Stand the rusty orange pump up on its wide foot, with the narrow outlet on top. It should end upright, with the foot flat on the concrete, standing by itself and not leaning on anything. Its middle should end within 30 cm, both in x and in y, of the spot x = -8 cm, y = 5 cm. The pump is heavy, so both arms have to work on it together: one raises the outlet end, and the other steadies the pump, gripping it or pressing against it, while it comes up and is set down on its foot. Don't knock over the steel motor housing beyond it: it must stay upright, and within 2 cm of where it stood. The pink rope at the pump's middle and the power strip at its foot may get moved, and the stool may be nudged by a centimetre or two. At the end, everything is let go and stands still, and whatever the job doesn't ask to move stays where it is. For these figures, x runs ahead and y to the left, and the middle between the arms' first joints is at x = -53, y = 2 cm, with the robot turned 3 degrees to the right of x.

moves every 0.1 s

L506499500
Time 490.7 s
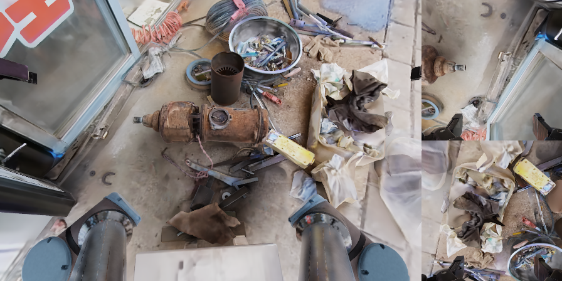C566 R614583322503586552400501505088 L391589327503589546400501504087

L512498500500500499500
L516497500
L519495499
L521494498501500499500
L523492497501499499500
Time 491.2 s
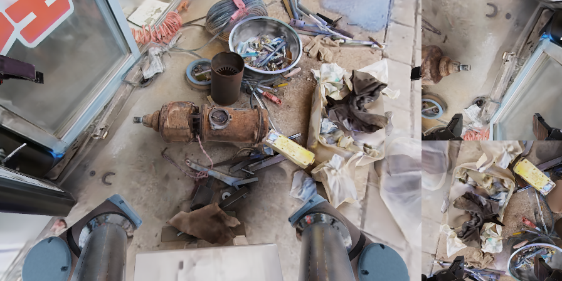C566 R614583322503586552400501505088 L396589327504589546400502504087

L523491496
L521491496501499499500
L521492495501498498500
L521492495501498497500
L522492494500497497500
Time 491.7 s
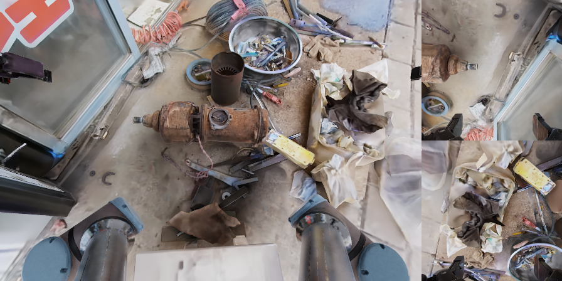C566 R614583322503586552400501505088 L402586325505588547400504502087

L523492494500496497500
L519492495500497498500
L516493495500491496494
L514494495499486494494
L513495495499481492492
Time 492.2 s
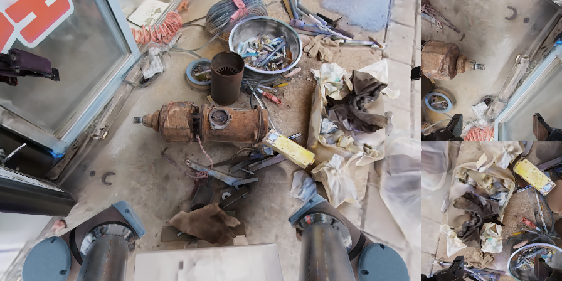C566 R614583322503586552400501505088 L408585324505588547400508495084

L513496495498478490490
L512496495498476490495
L512496495498475489500
L512496494499474489500
L512497495499474489500
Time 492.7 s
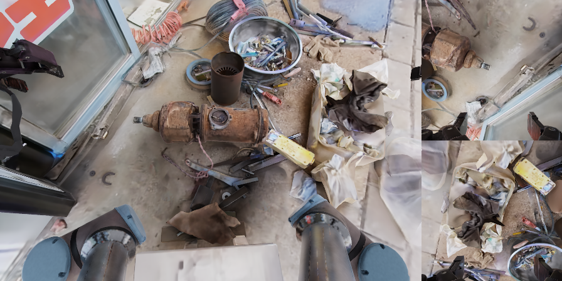C566 R614583322503586552400501505088 L412584322503589546406519470077

L512497495499474489500
L512497495499474490500
L512496495500474490494
L512495494500473490494
L511495494500473489492
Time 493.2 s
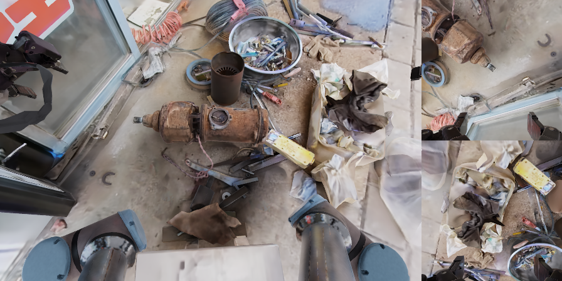C566 R614583322503586552400501505088 L415584320501589545421528446074

L511495494500473489490
L511494494501474489500
L511495494501474490500
L514495494501478491500
L515495494501483492500
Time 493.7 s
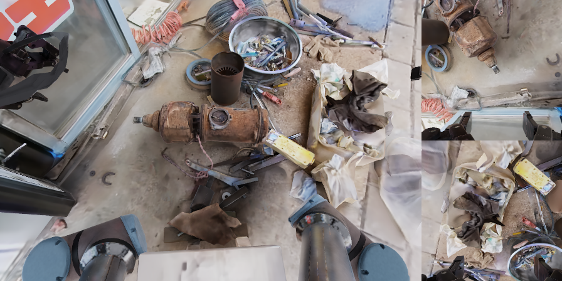C566 R614583322503586552400501505088 L418583319498589545439535429067

L517496494501486493500
L518495494501486493500
L517495494501489495500
L514495495501493496500
L513495495501496497500
